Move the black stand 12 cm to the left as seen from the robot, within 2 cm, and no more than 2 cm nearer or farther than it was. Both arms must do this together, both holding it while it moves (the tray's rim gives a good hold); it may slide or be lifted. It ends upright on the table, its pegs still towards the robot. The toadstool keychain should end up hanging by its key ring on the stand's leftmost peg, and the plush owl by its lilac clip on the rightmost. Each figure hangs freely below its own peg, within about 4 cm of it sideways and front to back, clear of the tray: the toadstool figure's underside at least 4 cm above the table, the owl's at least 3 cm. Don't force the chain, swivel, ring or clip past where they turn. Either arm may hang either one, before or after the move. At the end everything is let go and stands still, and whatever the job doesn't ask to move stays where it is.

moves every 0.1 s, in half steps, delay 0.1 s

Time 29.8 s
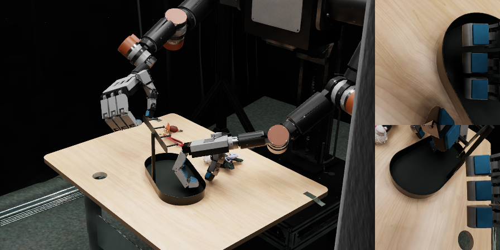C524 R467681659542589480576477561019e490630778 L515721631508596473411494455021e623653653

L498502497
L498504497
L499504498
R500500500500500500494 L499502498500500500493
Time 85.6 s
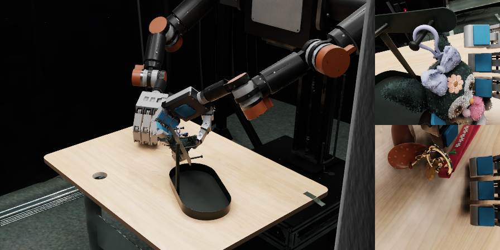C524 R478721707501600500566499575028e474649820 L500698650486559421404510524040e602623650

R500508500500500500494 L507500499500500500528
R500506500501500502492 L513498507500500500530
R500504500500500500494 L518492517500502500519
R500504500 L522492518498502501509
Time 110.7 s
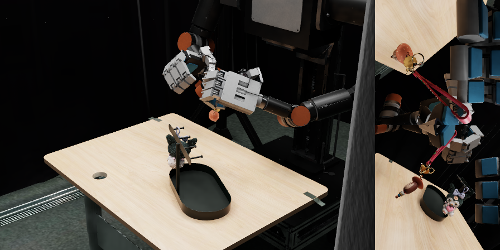C524 R514665713538547420590499543046e503667829 L528659679466556575409499460000e650667676

L508498484493500498500
L507498482492498499500
L509498475492498499500
L509498473490500497500e512504460
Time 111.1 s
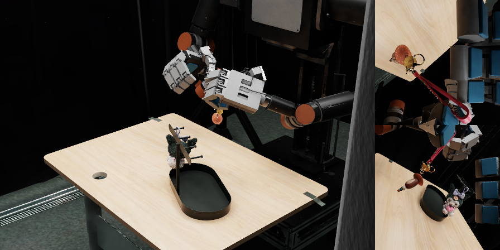C524 R514665713538547420590499543046e503667829 L530659675466561572409498459000e652669671

L508498474490500497500e513504457
L508498474489500499500
L508498474489500499500
L507498482493500498500
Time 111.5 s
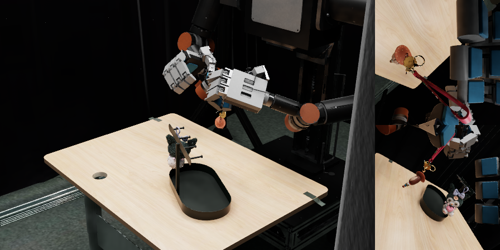C524 R514665713538547420590499543046e503667829 L532658669467567567409496459000e654669664

L504498482493500498500
L503498475490498497500
L504498472490498497500
L505498474490500497500
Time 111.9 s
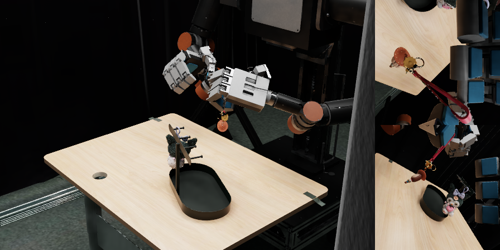C524 R514665713538547420590499543046e503667829 L533658664468572562409496459000e656669658

L505498474489500499500
L504498472489500499500
L502500480493500498500
L502500480493498498500
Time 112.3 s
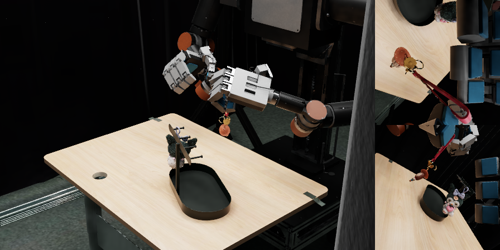C524 R514665713538547420590499543046e503667829 L534658658469576557409494459000e657668651

L502498476492498499500
L501498472492500499500
L501500472490500497500
L501500472490500497500
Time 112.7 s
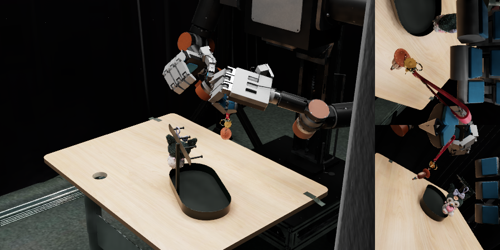C524 R514665713538547420590499543046e503667829 L534657653470580552409493459000e657667646

L501498472490500497500
L500498480492498499500
L498498481492498499500
L499500476492500496500
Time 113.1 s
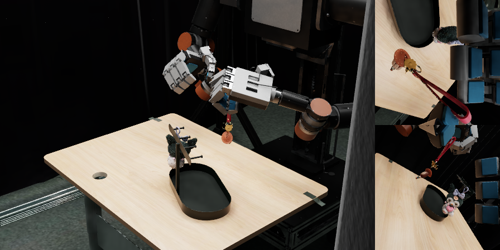C524 R514665713538547420590499543046e503667829 L534657648471584546409491459000e657665640

L499500473490500497500
L498500471490500497500
L498498471490500497500
L498498471489498499500
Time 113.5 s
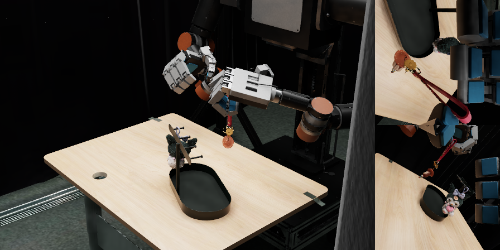C524 R514665713538547420590499543046e503667829 L534657642473587541409491459000e657663635

L498500481494498499500
L498500481494500499500
L498500474492500499500
L498500471490500497500
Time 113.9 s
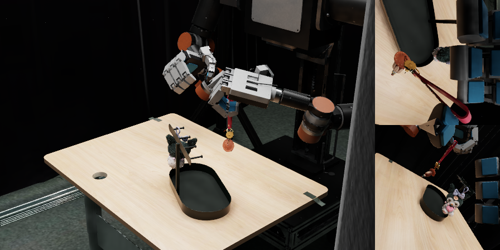C524 R514665713538547420590499543046e503667829 L533657638473590535409489459000e657661631

L496498472490500497500
L496498472490498497500
L498500471490498497500
L498500481493500498500
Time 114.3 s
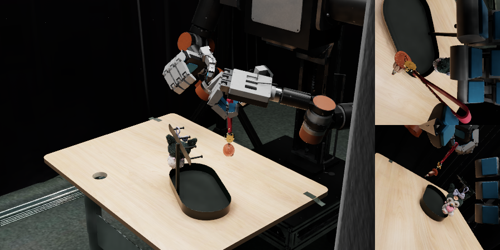C524 R514665713538547420590499543046e503667829 L533657631475592529409488459000e656658626

L498498481493500498500
L498500474492500499500
L496500472492500499500
L496498472490498497500
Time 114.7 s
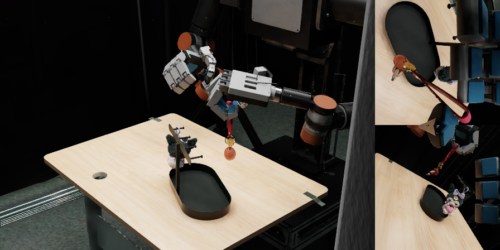C524 R514665713538547420590499543046e503667829 L532657627476594523409487460000e655656623

L496498472490498497500
L498500471490500497500
L498500481493500498500
L495498481494500499500
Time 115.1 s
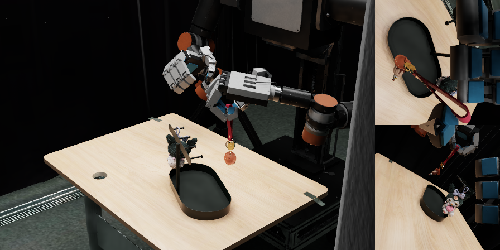C524 R514665713538547420590499543046e503667829 L532656621478596517409486460000e654653619

L493500475493500498500
L492498473492498499500
L492498473492498499500e486492495
L492500473493500498500
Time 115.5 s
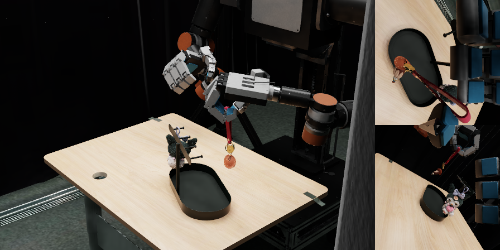C524 R514665713538547420590499543046e503667829 L530656616479597511409485461000e652650617

L494498479493500498500
L489498483
L484500482494500499500
L482498483
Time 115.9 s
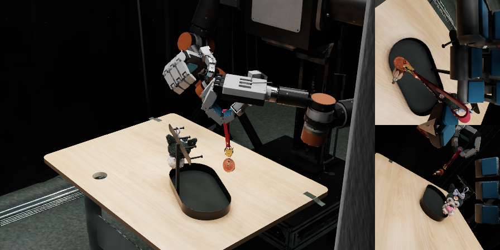C524 R514665713538547420590499543046e503667829 L528657611480598507409484461000e649648616

L483498485496500498500
L487498487
L485498491
L485500494
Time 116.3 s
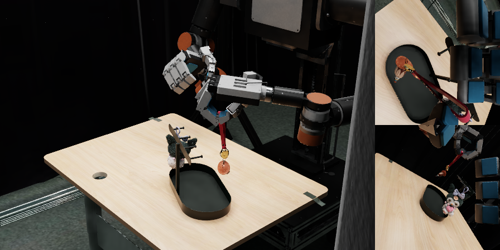C524 R514665713538547420590499543046e503667829 L525656608481598504409484462000e645646616

L485498497
L486498495
L488498497
L490500497498500501500
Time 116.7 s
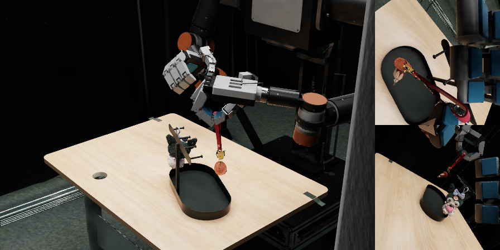C524 R514665713538547420590499543046e503667829 L522656607481598504409484462000e641644616

L490500497
L492500499
L493500498
L493500498
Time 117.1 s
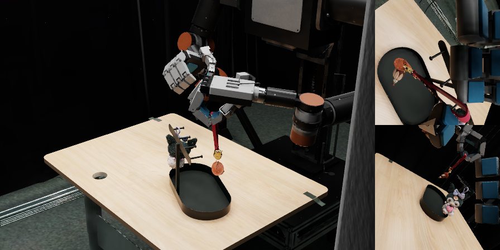C524 R514665713538547420590499543046e503667829 L520656607481598504409483462000e639644617

L493498498
L493498498
L494500499
L494500499
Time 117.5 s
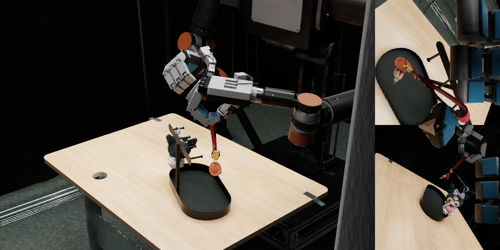C524 R514665713538547420590499543046e503667829 L519656606481598504409483462000e637643617

L494500499
L496500498
L496500498
L494500499
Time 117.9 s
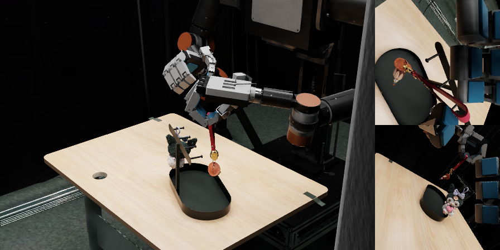C524 R514665713538547420590499543046e503667829 L518656606481598504409483462000e636642618

L494500499
L496498498
L496498498
L496500498
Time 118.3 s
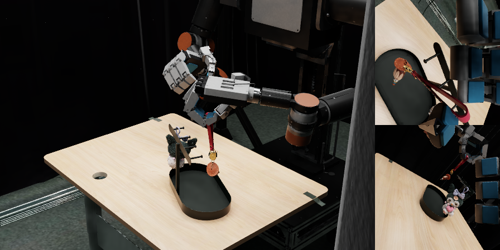C524 R514665713538547420590499543046e503667829 L517656606481598504409483462000e635642618

L494500499
hold
hold
hold
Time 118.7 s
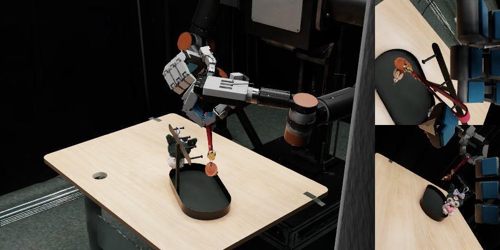C524 R514665713538547420590499543046e503667829 L516656606481598504409483462000e634641618

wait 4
L504496489511494504500
L508494478522490508500
L508498481519492505500
L508498481519492505500
L510496477522490508500
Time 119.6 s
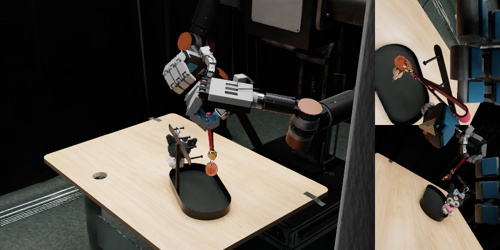C524 R514665713538547420590499543046e503667829 L517655602476596515412485454000e635644620

L509498483518490507500
L509498483519490505500
L510498477525490509500
L507500482518492507500
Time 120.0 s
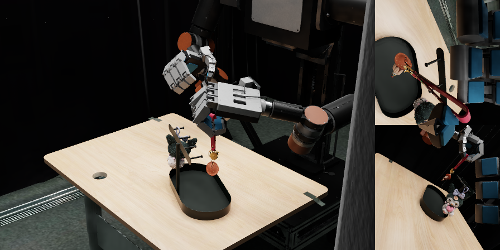C524 R514665713538547420590499543046e503667829 L519654597468591528417488446000e636647622

L507502482518492507500
L508500478522490508500
L508502484518492507500
L505504486518492507500
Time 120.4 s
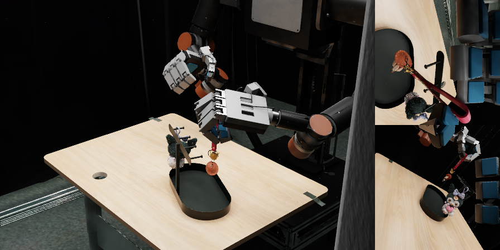C524 R514665713538547420590499543046e503667829 L521654593461584538421492439000e636649625

L505504484521490507500
L506504485521492507500
L504502492511496504500
L502502493510496503500
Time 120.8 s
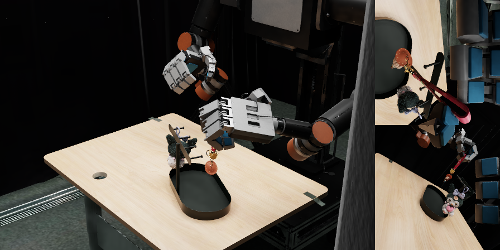C524 R514665713538547420590499543046e503667829 L522655590455576546425496434000e635651628

L503504490514494505500
L503506488515492506500e483508523
L503504488514494505500e481506525
L502502493508496501500
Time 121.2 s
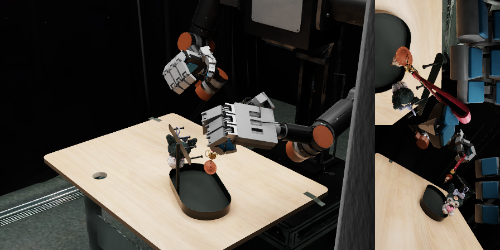C524 R514665713538547420590499543046e503667829 L523655588450570551428500430000e634652631

L502502496507496502500
L501504494511496504500
L501506492511496504500
L502504493508496504500
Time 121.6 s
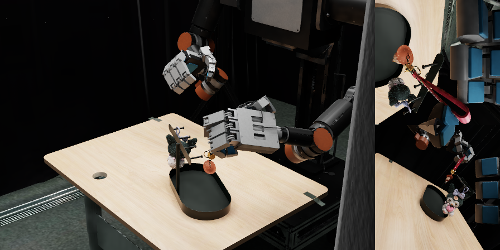C524 R514665713538547420590499543046e503667829 L523656586447565554431504428000e632653633

L502502496508496504500
L502504496510496503500
L499504496507498502500
L500502497504498502500
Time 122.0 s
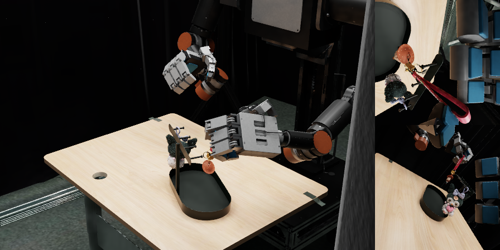C524 R514665713538547420590499543046e503667829 L523657585444560557432507427000e631654635

L502500496506496501500
L502504496507498502500e488500514
L500504497507498502500e484496512
L499502496507496502500
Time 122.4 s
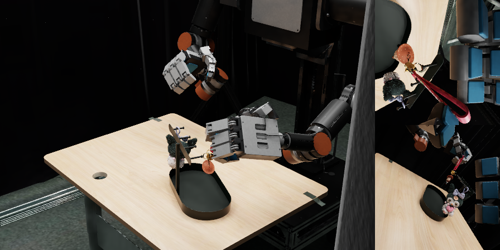C524 R514665713538547420590499543046e503667829 L523657585442557558434509426000e630653636

L500504497505498504500
L500504497507498502500
L501502494506496501500
L502502496506496501500
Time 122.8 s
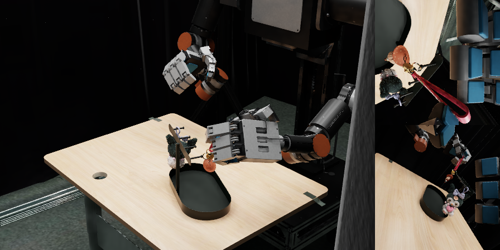C524 R514665713538547420590499543046e503667829 L523658584440553560435511425000e628653638

L500502497507498502500
hold
hold
hold
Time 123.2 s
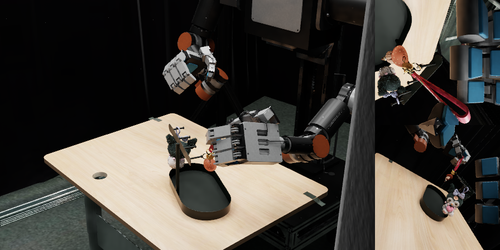C524 R514665713538547420590499543046e503667829 L524658583439551560436513424000e628654639

hold
hold
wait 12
L503502498
L506502495
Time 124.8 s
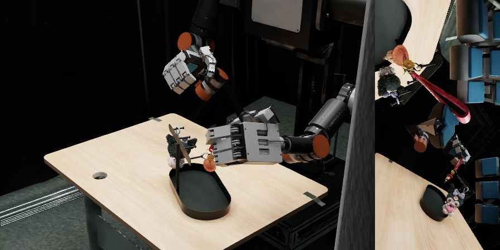C524 R514665713538547420590499543046e503667829 L524658583439551560436513424000e628654639

L506502495
L505504496
L502504496
L499502496
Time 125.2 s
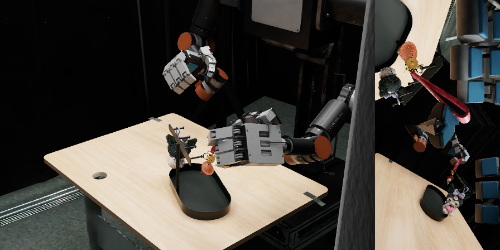C524 R514665713538547420590499543046e503667829 L525659582439551561436513424000e628654638

L498500494
L498502494
L499502496
hold
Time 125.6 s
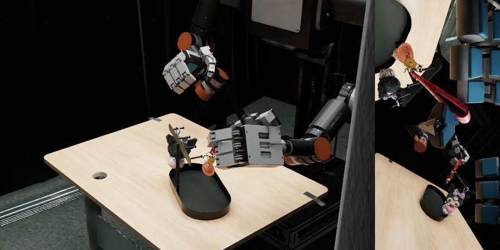C524 R514665713538547420590499543046e503667829 L524659581439551561436513424000e628652637

L496500498e488494501
L496500498e486492501
L496500498
L496500498
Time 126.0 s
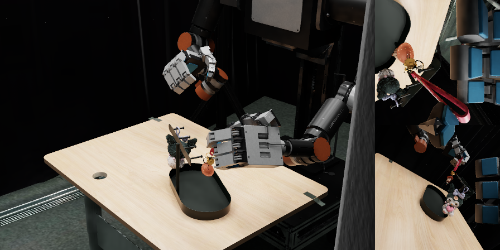C524 R514665713538547420590499543046e503667829 L524659581439551560436513424000e626651637

L496498498
L494500499
hold
hold
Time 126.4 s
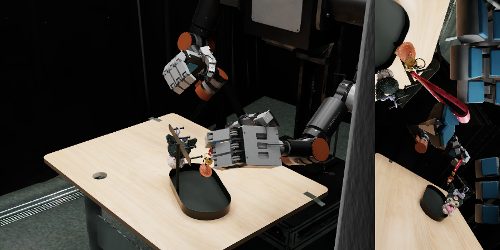C524 R514665713538547420590499543046e503667829 L523659581439551560436513424000e625650636

hold
hold
hold
hold
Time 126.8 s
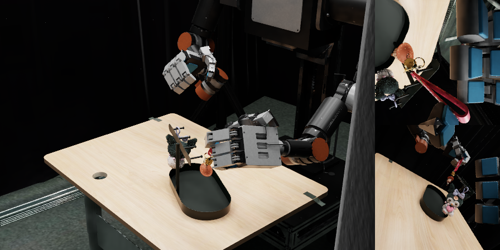C524 R514665713538547420590499543046e503667829 L523659581439551560436513424000e625650636

hold
hold
hold
hold
hold
